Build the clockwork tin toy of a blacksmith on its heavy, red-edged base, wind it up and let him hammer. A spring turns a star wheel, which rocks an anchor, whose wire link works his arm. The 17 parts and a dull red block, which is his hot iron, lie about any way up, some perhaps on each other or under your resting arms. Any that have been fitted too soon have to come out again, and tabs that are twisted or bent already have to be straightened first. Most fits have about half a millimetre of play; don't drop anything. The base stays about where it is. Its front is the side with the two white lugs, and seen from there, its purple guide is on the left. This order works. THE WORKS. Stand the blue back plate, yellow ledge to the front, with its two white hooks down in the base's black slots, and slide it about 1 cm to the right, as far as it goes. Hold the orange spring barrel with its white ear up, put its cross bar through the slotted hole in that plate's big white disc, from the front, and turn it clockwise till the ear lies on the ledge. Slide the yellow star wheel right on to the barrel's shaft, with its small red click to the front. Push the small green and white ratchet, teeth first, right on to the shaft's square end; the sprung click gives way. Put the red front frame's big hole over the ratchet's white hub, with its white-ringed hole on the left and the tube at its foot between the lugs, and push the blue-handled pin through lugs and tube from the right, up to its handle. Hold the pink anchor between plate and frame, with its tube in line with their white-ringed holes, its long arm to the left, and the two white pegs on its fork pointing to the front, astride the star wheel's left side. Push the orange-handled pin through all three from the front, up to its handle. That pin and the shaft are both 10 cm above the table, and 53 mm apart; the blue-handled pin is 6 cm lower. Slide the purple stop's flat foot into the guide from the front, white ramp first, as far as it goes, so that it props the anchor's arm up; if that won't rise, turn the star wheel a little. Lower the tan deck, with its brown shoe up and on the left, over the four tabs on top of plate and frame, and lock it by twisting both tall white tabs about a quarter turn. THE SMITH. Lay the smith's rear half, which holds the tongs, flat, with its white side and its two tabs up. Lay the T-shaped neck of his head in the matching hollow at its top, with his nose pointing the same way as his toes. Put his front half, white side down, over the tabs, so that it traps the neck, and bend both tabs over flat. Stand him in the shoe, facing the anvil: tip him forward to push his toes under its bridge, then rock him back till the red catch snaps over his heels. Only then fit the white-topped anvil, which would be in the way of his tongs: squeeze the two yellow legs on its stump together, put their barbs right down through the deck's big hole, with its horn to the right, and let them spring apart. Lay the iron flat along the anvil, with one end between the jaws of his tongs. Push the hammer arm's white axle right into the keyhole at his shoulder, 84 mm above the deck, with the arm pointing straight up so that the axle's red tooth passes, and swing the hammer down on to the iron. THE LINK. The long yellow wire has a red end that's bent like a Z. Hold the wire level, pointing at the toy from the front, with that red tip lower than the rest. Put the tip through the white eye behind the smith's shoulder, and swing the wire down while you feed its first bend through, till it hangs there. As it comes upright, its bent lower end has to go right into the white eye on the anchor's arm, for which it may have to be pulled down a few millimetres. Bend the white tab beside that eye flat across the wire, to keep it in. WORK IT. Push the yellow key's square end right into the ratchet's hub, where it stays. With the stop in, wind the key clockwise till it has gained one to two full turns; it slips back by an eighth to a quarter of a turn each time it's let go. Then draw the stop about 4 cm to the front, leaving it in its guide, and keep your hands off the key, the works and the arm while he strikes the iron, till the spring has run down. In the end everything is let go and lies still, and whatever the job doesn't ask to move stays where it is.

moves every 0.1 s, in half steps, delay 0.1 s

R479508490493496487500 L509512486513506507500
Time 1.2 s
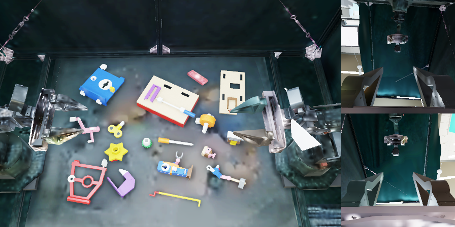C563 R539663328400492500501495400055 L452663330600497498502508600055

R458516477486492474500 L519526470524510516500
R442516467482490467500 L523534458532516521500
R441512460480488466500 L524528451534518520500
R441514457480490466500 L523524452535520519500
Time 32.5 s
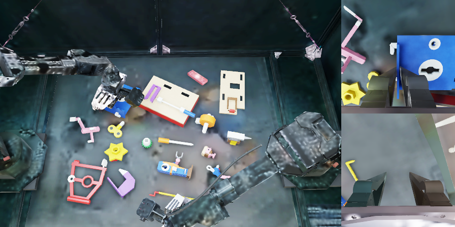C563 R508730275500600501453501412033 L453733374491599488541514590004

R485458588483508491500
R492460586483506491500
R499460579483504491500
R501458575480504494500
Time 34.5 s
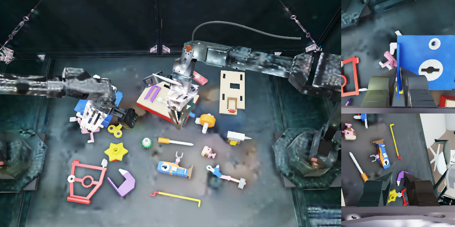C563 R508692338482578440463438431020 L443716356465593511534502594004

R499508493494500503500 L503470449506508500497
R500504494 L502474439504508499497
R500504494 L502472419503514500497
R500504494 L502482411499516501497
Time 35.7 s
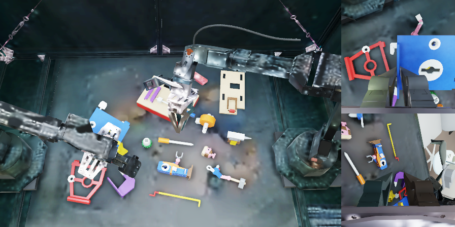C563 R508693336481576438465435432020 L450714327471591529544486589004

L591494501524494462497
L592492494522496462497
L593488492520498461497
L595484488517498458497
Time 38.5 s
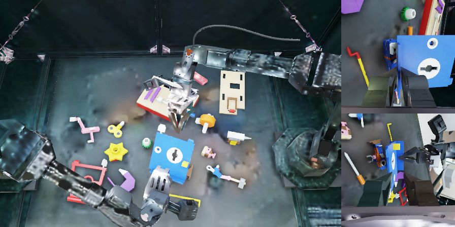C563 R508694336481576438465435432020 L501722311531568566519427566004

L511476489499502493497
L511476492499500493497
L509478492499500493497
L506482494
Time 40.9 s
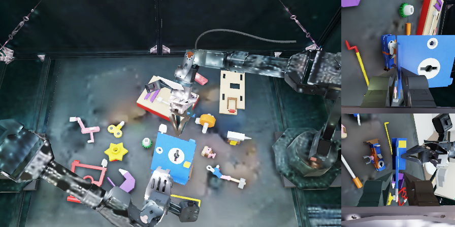C563 R507699336477569431468428438020 L502720310533567566517427566004

R499524482
R500518483
R500516483
R499516484
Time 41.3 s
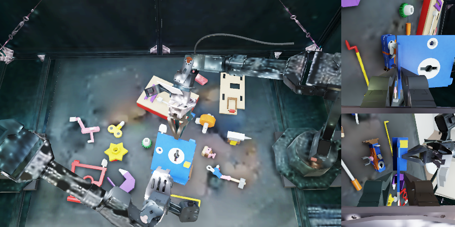C563 R507701334477569431468428439020 L502720310533567566517427566004

R499518482
R500518483
R502514487
R501510493
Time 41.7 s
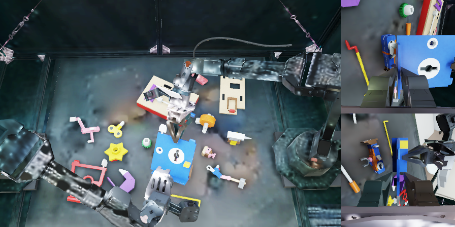C563 R506703332477569431468428439020 L502720310533567566517427566004

R503506494
R503506494
R503506494
R503506494
R501504496
R503504497
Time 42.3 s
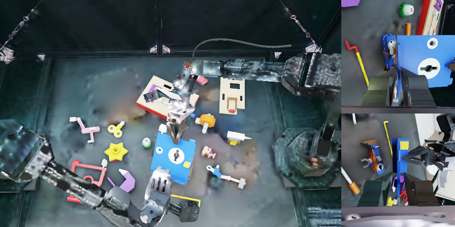C563 R506704332477569431468428439020 L502720310533567566517427566004

hold
hold
hold
hold
R500500500500500500480
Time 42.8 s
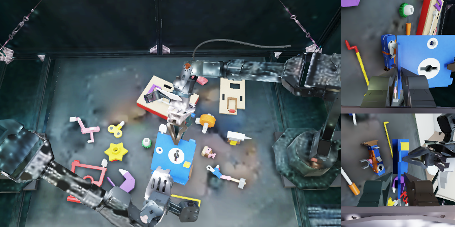C563 R506704331478569431467428439020 L502720310533567566517427566004

R500498500500500500480
R500500500500500500493
hold
hold
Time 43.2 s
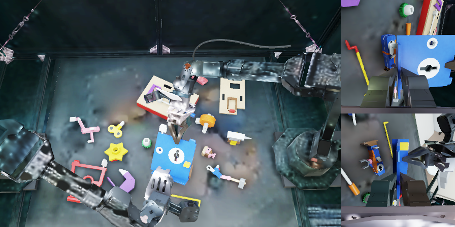C563 R506704331478569431467428439004 L502719310533567566517427566004

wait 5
L499500501500500500514
L500500500500500500511
L499500501500500500508
hold
hold
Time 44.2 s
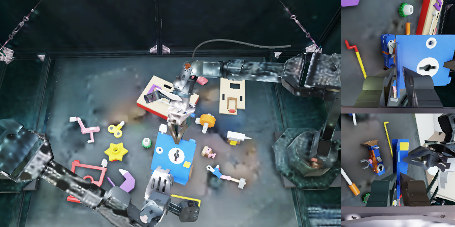C563 R506704331478569431467428439004 L502719310533567566516427566014

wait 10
L494488489
L489476477
R498484527510496499496 L483466466
R498470552520492497496 L482462459
R494458565524492499496 L485460459
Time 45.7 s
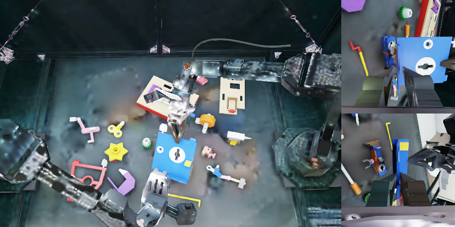C563 R507703333480571433468430436004 L500716307533567567516427566014

R495454578528494497496 L492472472
R497452585530498496496 L499484484
R499452585530500496496 L503492494
R502452588530502496496 L503492494
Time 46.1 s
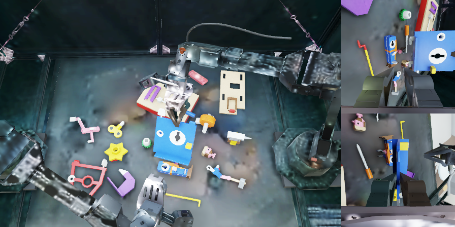C563 R506697343486582444471442424004 L498713303533567566517427566014

R504452589531504495496 L503492494
R505456588531506495496 L503494494
R504466589531510495496 L504496496
R504472595534512495496 L503498497
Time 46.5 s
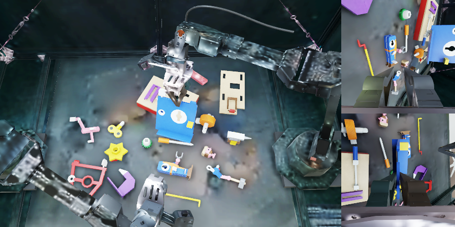C563 R507691356490591459469458415004 L498712303533567566517427566014

R504478586530512496496
R502492588528514495496
R501504592528514495496
R498510592530514496496
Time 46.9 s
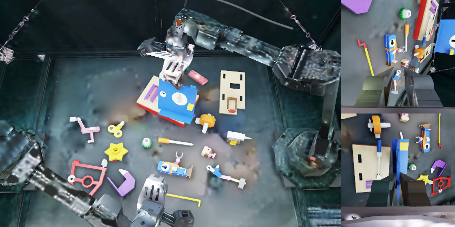C563 R508690369493597475464474410004 L498712303533567566516427566014

R499514593530514496496
R499514588528512497496
R499514579524512496496
R499508568521510499496
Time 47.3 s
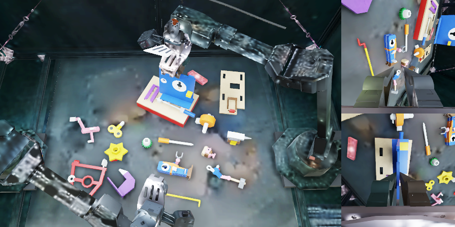C563 R508694382497599490459490409004 L498712303533567566516427566014

R500502554517510500496
R498502541513508502496
R500506534508506503496
R500506528508506503496
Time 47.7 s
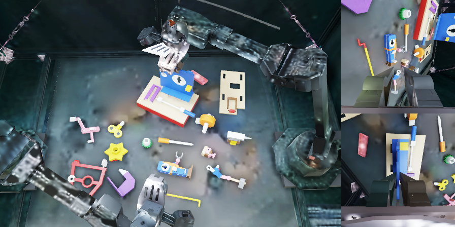C563 R508698388499600497457497410004 L498712303533567566516427566014

R504506527507506501496
R505510523506506500496
R507512521504506501496
R507512521506506500496
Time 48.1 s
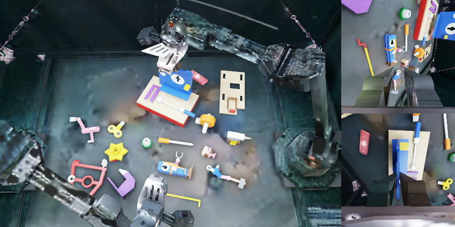C563 R507700390498600500457499410004 L498712303533567566516427566014

R507508521506506500496
R507502518503506500496
R507496516503506500496
R507496516501506501496
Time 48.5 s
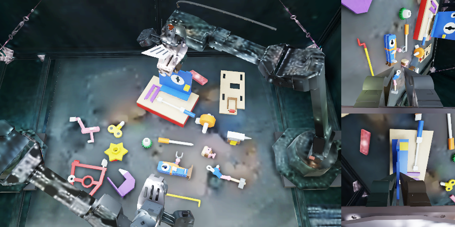C563 R507702391499600501457500410004 L498712303533567566516427566014

R507494516501506501496
R507494516503506500496
R506494511
R501494507
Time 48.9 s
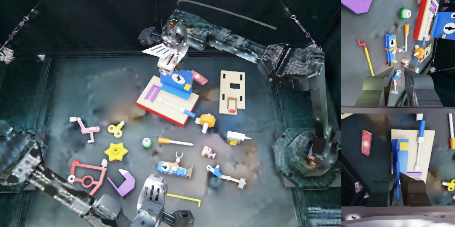C563 R508702392499600501455500410004 L498712303533567566516427566014

R500494503
R499494501
R499494501
R499494501
R499494501
R499494501
R499494501
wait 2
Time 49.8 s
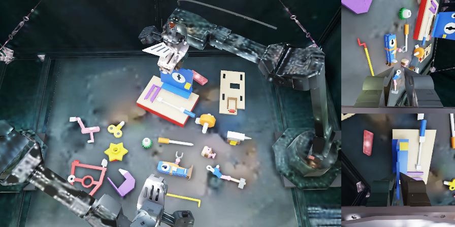C563 R508701393499600502455501411004 L498712303533567566516427566014

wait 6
R500506500501500501496
R501510501
R503512500503500500496
R504514496
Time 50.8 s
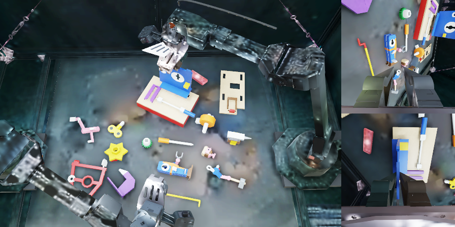C563 R507702393498600503455501411004 L498712303533567566516427566014

R504512496
R504514493
R504514493
R504516493
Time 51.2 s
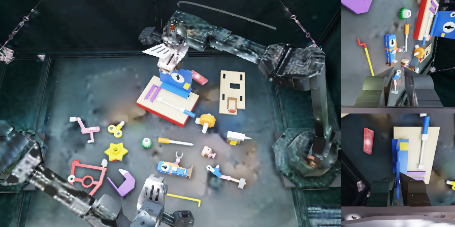C563 R507703394498600504454502411004 L498712303533567566516427566014

R503518494
R503522494
R503524494
R503522494
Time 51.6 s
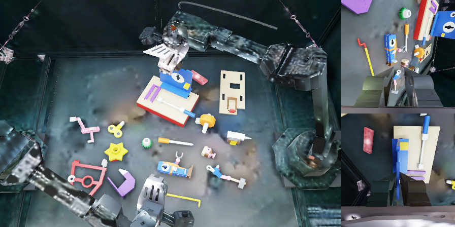C563 R507703394497600504454502411004 L498712303533567566517427566014

R504522493
R504522493
R504522493
R504520493
R504522493
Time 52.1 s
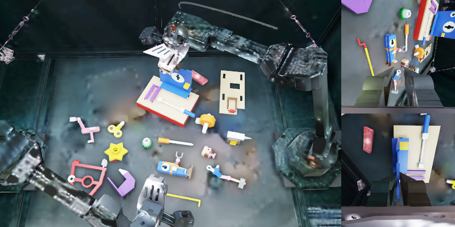C563 R507703394496600505454502411004 L498712303533567566517427566014

R504522493
R504520493
R504520493
R504520493
R504520493
R504518493
R504520493
R504520493
R504518493
